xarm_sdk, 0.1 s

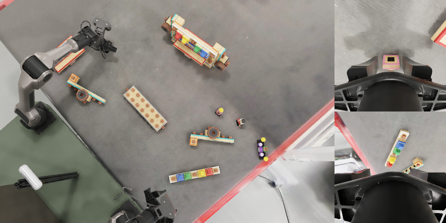R 198 -347 212, 55 -11 -83, 22 97 2, 76. L 433 354 17, 15 8 -99, -42 91 1, 50. Camera 304 -226 1498, 10 10 -99, 74 -68 0
right.set_servo_cartesian([197.9, -347.5, 211.8, 178.7, 34.2, 166.5])
right.set_gripper_position(755)
left.set_servo_cartesian([433.5, 354.2, 16.5, 179.5, 9.9, -155.1])
left.set_gripper_position(495)

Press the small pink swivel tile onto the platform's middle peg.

right.set_servo_cartesian([197.7, -347.5, 211.8, 178.7, 34.2, 166.5])
right.set_gripper_position(766)
left.set_servo_cartesian([433.5, 354.5, 17.7, 179.9, 10.0, -155.0])
left.set_gripper_position(176)
